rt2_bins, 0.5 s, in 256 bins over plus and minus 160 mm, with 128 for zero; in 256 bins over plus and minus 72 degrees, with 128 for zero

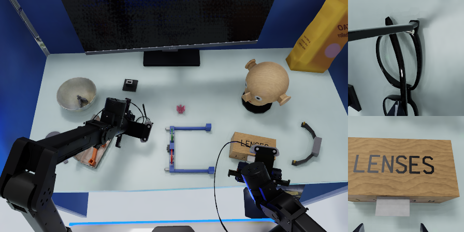R 227 -266 73, 68 -15 -72, -22 -98 0, 53. L 421 144 25, 54 -22 -81, -75 30 -58, 0. Camera -4 -5 864, 46 -1 -89, -2 -100 0

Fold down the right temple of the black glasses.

0 128 128 128 128 128 128 99 128 128 128 128 128 128 255
